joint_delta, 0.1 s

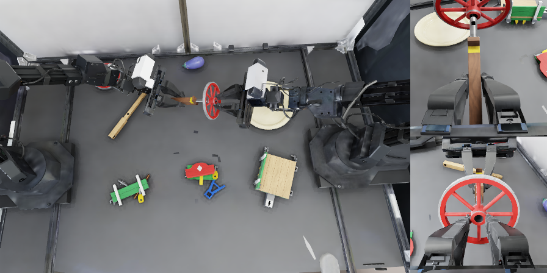R joints -25 -9 54 -24 -21 18, 146 -81 166, 25 87 -42, 96 -26 2, 19. L joints 40 17 31 81 -51 -44, 175 21 119, -25 -89 -39, -96 27 -1, 14. Camera -162 -30 810, 31 -1 -95, -6 -100 -1

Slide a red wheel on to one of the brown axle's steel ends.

R503509494511498492481 L500500500500500500486
